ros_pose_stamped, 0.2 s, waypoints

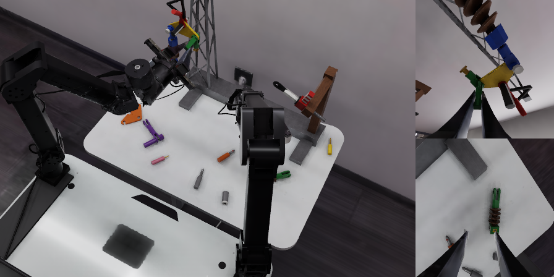R 324 -177 78, 9 -26 -96, -68 -72 13, 45. L 382 85 347, 99 -10 10, 1 77 63, 12. Camera -399 -397 1233, 51 27 -82, 48 -88 0
right_pose: {position: {x: 0.3240, y: -0.1774, z: 0.0779}, orientation: {x: 0.923, y: -0.359, z: 0.090, w: 0.105}}
right_gripper: {position: 0.0447}
left_pose: {position: {x: 0.3824, y: 0.0845, z: 0.3468}, orientation: {x: 0.259, y: 0.618, z: 0.216, w: 0.710}}
left_gripper: {position: 0.0119}

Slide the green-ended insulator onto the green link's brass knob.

right_pose: {position: {x: 0.3122, y: -0.1904, z: 0.0743}, orientation: {x: 0.916, y: -0.366, z: 0.076, w: 0.147}}
right_gripper: {position: 0.0461}
left_pose: {position: {x: 0.3825, y: 0.0845, z: 0.3467}, orientation: {x: 0.259, y: 0.618, z: 0.215, w: 0.711}}
left_gripper: {position: 0.0000}
